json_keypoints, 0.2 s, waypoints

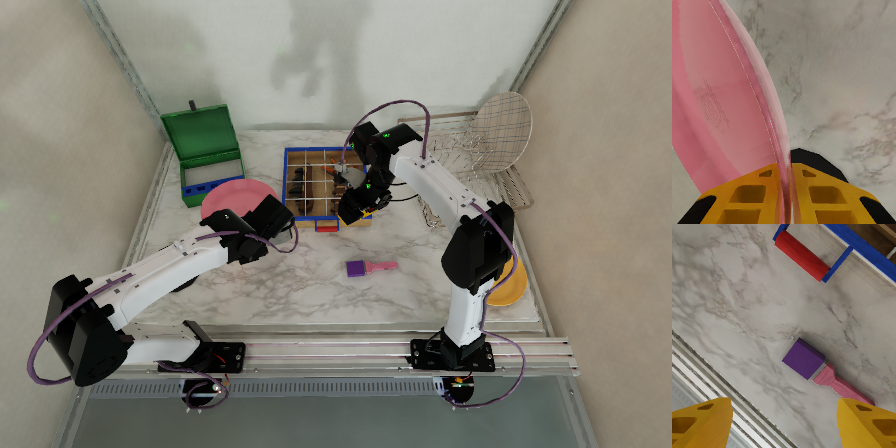R 297 -67 184, -13 31 -94, 59 -74 -32, 53. L 259 197 158, 55 27 -79, -76 -24 -60, 4. Camera -116 -2 854, 51 -2 -86, -1 -100 2
{"right": {"points": [312.0, -104.6, 297.2, 275.4, -40.2, 195.9, 318.4, -94.3, 172.3]}, "left": {"points": [194.0, 165.2, 253.3, 250.2, 194.5, 150.7, 268.8, 200.3, 165.4]}}

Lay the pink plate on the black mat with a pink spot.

{"right": {"points": [288.1, -86.9, 274.2, 236.3, -60.1, 162.1, 302.3, -102.2, 149.6]}, "left": {"points": [190.2, 200.6, 223.0, 236.0, 258.7, 127.9, 247.5, 268.1, 141.3]}}
